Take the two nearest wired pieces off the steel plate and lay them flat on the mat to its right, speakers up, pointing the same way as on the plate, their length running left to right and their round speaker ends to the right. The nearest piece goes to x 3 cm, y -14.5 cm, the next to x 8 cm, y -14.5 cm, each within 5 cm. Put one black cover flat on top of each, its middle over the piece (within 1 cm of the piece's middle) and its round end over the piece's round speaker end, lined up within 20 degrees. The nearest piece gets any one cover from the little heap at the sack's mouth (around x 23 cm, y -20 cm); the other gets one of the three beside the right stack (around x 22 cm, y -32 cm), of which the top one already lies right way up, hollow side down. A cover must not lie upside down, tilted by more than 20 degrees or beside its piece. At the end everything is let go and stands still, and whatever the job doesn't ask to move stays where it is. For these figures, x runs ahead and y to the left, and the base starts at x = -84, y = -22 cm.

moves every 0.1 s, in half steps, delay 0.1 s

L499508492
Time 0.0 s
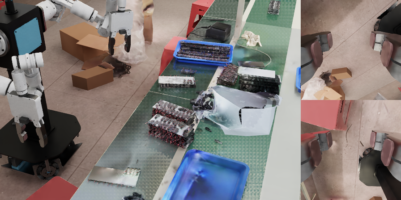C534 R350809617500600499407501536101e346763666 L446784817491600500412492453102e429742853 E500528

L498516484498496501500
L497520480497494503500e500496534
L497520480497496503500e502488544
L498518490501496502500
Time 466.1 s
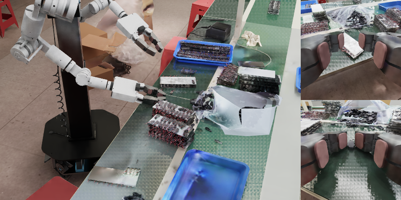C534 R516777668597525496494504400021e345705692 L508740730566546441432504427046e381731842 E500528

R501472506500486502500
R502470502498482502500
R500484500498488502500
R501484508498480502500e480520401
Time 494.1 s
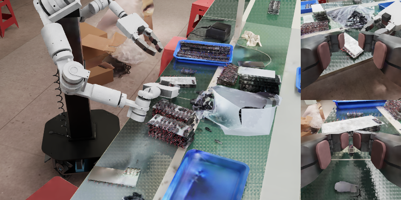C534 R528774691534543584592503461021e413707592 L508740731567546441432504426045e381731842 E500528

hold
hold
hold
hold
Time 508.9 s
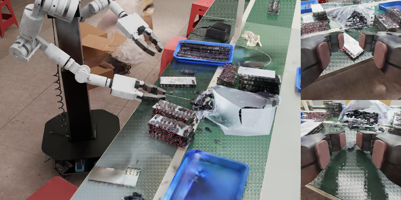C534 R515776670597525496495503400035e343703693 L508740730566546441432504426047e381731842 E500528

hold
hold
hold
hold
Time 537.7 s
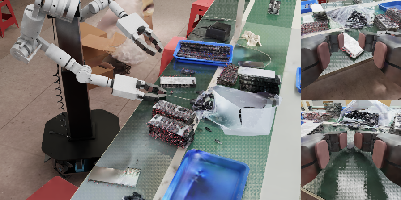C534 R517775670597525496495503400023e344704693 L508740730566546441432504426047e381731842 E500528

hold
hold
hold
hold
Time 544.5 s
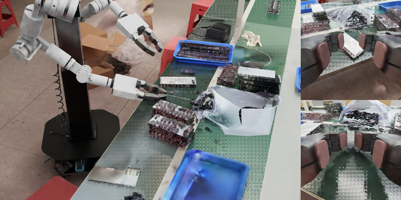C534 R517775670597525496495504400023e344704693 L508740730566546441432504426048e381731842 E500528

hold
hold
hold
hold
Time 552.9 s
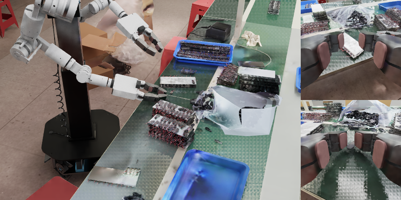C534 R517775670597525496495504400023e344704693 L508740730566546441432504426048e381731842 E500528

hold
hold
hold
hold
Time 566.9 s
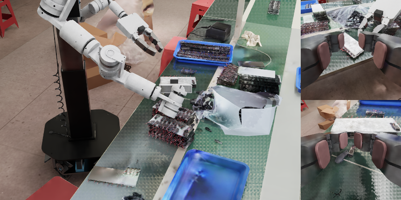C534 R527774693499549587600504499023e452700612 L508740731566546441432504426045e381731842 E500528

hold
hold
hold
hold
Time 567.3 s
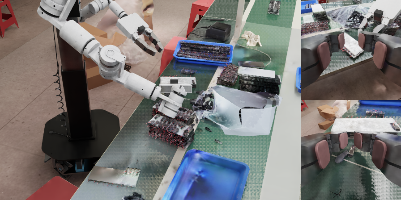C534 R527774693499549587600504499023e452700612 L508740731566546441432504426045e381731842 E500528

hold
hold
hold
hold
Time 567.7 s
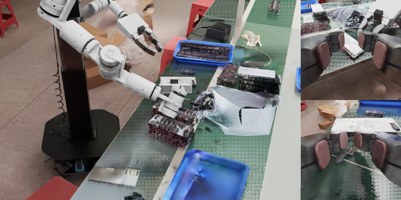C534 R527774693499549587600504499023e452700612 L508740731566546441432504426045e381731842 E500528

hold
hold
hold
hold
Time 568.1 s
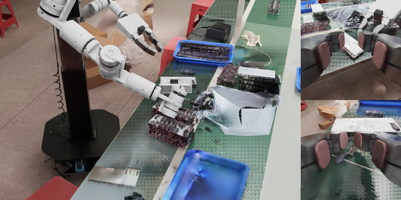C534 R527774693499549587600504499023e452700612 L508740731566546441432504426045e381731842 E500528

hold
hold
hold
hold
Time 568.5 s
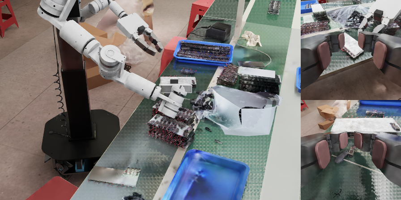C534 R527774693499549587600504499023e452700612 L508740731566546441432504426045e381731842 E500528

hold
hold
hold
hold
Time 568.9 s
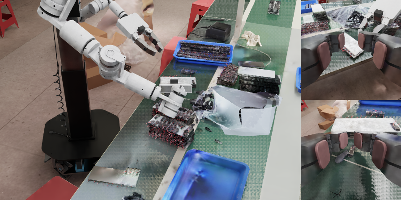C534 R527774693499549587600504499023e452700612 L508740731566546441432504426046e381731842 E500528

hold
hold
hold
hold
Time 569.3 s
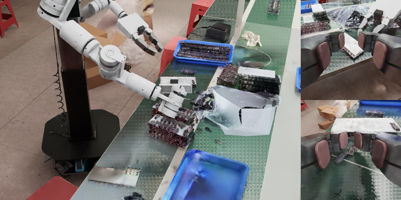C534 R527774693499549587600504499023e452700612 L508740731566546441432504426046e381731842 E500528

hold
hold
hold
hold
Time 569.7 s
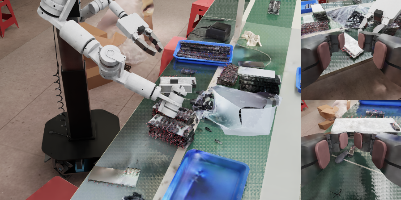C534 R527774693499549587600504499023e452700612 L508740731566546441432504426046e381731842 E500528

hold
hold
hold
hold
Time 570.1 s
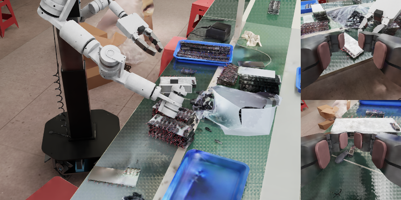C534 R527774693499549587600504499023e452700612 L508740731566546441432504426046e381731842 E500528

hold
hold
hold
hold
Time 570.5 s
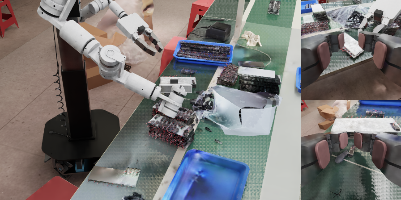C534 R527774693499549587600504499023e452700612 L508740731566546441432504426047e381731842 E500528

hold
hold
hold
hold
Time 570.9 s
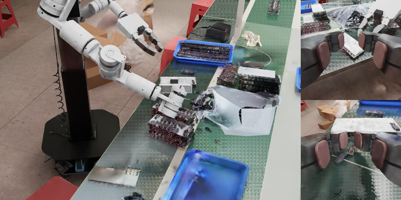C534 R527774693499549587600504499023e452700612 L508740731566546441432504426047e381731842 E500528

hold
hold
hold
hold
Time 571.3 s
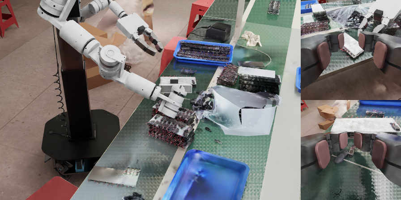C534 R527774693499549587600504499023e452700612 L508740731566546441432504426047e381731842 E500528

hold
hold
hold
hold
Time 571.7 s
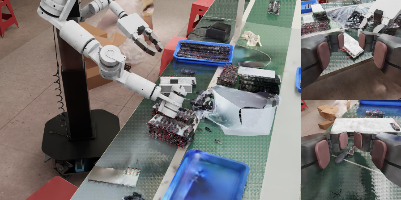C534 R527774693499549587600504499023e452700612 L508740731566546441432504426048e381731842 E500528

hold
hold
hold
hold
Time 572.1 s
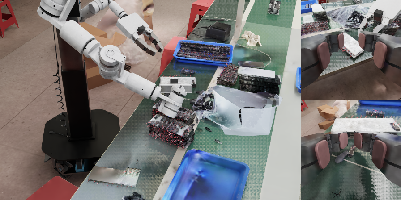C534 R527774693499549587600504499023e452700612 L508740731566546441432504426048e381731842 E500528

hold
hold
hold
hold
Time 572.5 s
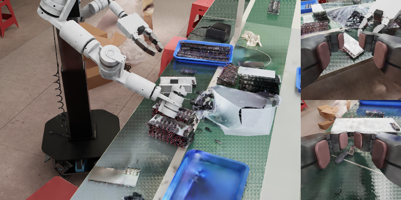C534 R527774693499549587600504499023e452700612 L508740731566546441432504426048e381731842 E500528

hold
hold
hold
hold
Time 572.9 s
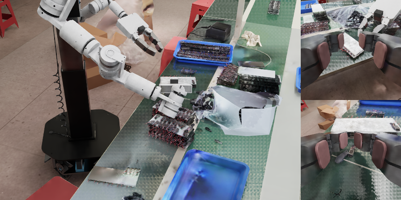C534 R527774693499549587600504499023e452700612 L508740731566546441432504426047e381731842 E500528

hold
hold
hold
hold
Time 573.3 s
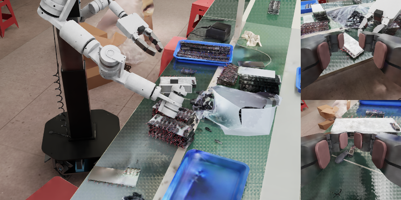C534 R527774693499549587600504499023e452700612 L508740731566546441432504426047e381731842 E500528

hold
hold
hold
hold
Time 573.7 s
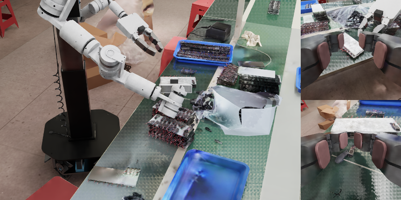C534 R527774693499549587600504499023e452700612 L508740731566546441432504426047e381731842 E500528

hold
hold
hold
hold
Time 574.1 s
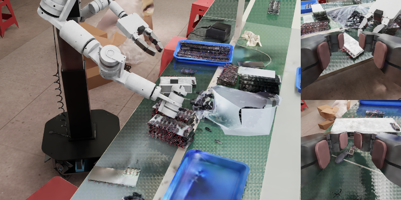C534 R527774693499549587600504499023e452700612 L508740731566546441432504426047e381731842 E500528

hold
hold
hold
hold
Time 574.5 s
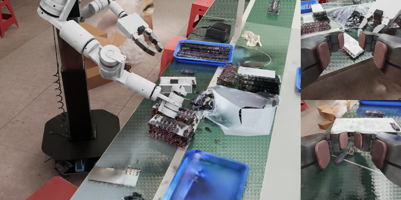C534 R527774693499549587600504499023e452700612 L508740731566546441432504426046e381731842 E500528

hold
hold
hold
hold
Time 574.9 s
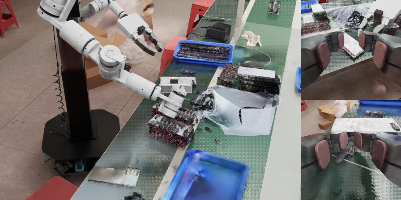C534 R527774693499549587600504499023e452700612 L508740731566546441432504426046e381731842 E500528

hold
hold
hold
hold
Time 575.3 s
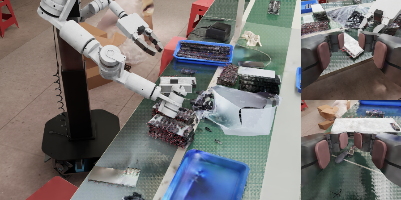C534 R527774693499549587600504499023e452700612 L508740731566546441432504426046e381731842 E500528

hold
hold
hold
hold
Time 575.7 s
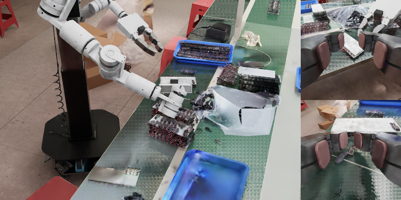C534 R527774693499549587600504499023e452700612 L508740731566546441432504426046e381731842 E500528

hold
hold
hold
hold
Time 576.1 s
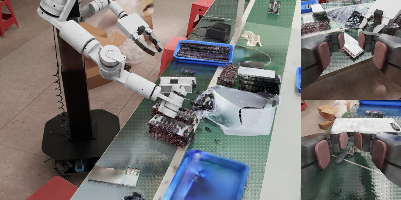C534 R527774693499549587600504499023e452700612 L508740731566546441432504426046e381731842 E500528

hold
hold
hold
hold
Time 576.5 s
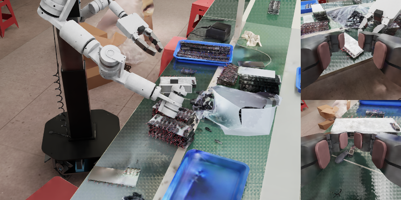C534 R527774693499549587600504499023e452700612 L508740731566546441432504426045e381731842 E500528

hold
hold
hold
hold
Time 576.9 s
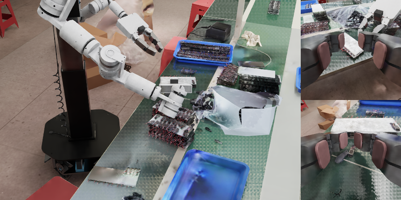C534 R527774693499549587600504499023e452700612 L508740731566546441432504426045e381731842 E500528

hold
hold
hold
hold
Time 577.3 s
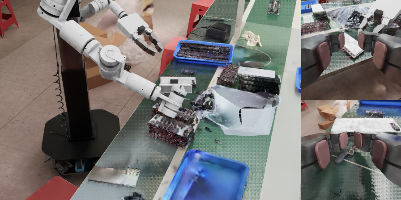C534 R527774693499549587600504499023e452700612 L508740731566546441432504426045e381731842 E500528

hold
hold
hold
hold
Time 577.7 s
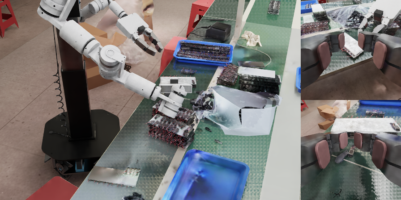C534 R527774693499549587600504499023e452700612 L508740731566546441432504426046e381731842 E500528

hold
hold
hold
hold
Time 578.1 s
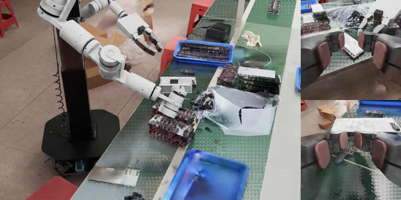C534 R527774693499549587600504499023e452700612 L508740731566546441432504426046e381731842 E500528

hold
hold
hold
hold
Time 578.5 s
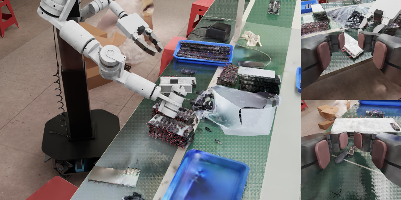C534 R527774693499549587600504499023e452700612 L508740731566546441432504426046e381731842 E500528

hold
hold
hold
hold
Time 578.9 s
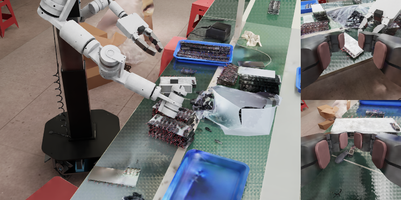C534 R527774693499549587600504499023e452700612 L508740731566546441432504426046e381731842 E500528

hold
hold
hold
hold
